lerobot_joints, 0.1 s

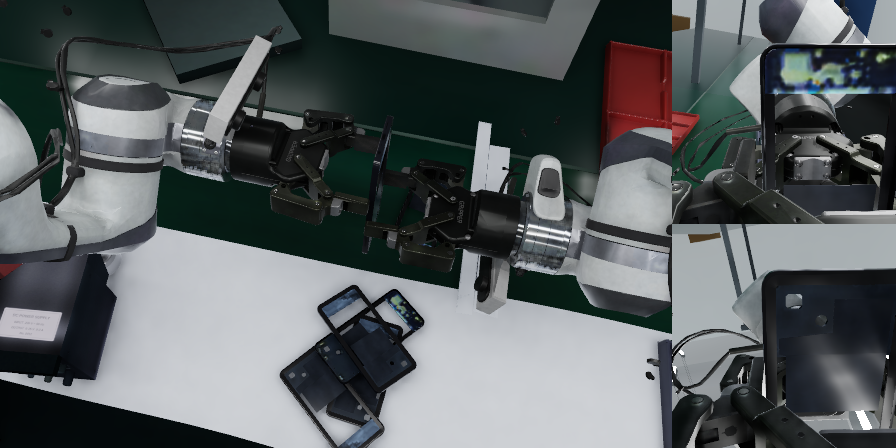R joints 16 4 -9 -141 96 93 -136, 437 10 310, 0 100 0, -98 0 18, 77. L joints -31 0 27 -139 -92 91 -52, 444 9 356, -2 -100 1, -98 3 18, 88. Camera 75 -27 947, 45 10 -89, 22 -97 0
{"right_j1.pos": 15.9, "right_j2.pos": 4.4, "right_j3.pos": -9.1, "right_j4.pos": -141.0, "right_j5.pos": 95.7, "right_j6.pos": 93.1, "right_j7.pos": -136.4, "right_grip.pos": 87, "left_j1.pos": -30.7, "left_j2.pos": 0.3, "left_j3.pos": 26.9, "left_j4.pos": -139.1, "left_j5.pos": -92.0, "left_j6.pos": 90.7, "left_j7.pos": -51.8, "left_grip.pos": 100}

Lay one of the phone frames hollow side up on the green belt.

{"right_j1.pos": 15.9, "right_j2.pos": 4.4, "right_j3.pos": -9.1, "right_j4.pos": -141.1, "right_j5.pos": 95.7, "right_j6.pos": 93.1, "right_j7.pos": -136.4, "right_grip.pos": 42, "left_j1.pos": -30.7, "left_j2.pos": 0.2, "left_j3.pos": 26.8, "left_j4.pos": -139.1, "left_j5.pos": -91.9, "left_j6.pos": 90.9, "left_j7.pos": -51.7, "left_grip.pos": 95}
